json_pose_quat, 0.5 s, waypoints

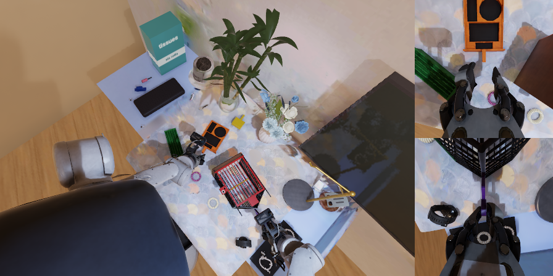R 444 -139 65, -5 49 -87, 99 11 0, 11. L 315 268 66, 51 35 -79, 57 -82 0, 35. Camera 230 -11 1020, 15 33 -93, 91 -41 0
{"right": {"position": [0.444, -0.139, 0.065], "rotation": [0.190, -0.646, -0.719, -0.172], "gripper": 0.011}, "left": {"position": [0.315, 0.268, 0.066], "rotation": [0.097, -0.903, -0.281, -0.311], "gripper": 0.035}}

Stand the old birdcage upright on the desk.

{"right": {"position": [0.451, -0.128, 0.244], "rotation": [0.086, -0.648, -0.753, -0.073], "gripper": 0.000}, "left": {"rotation": [0.097, -0.903, -0.282, -0.311], "gripper": 0.034}}
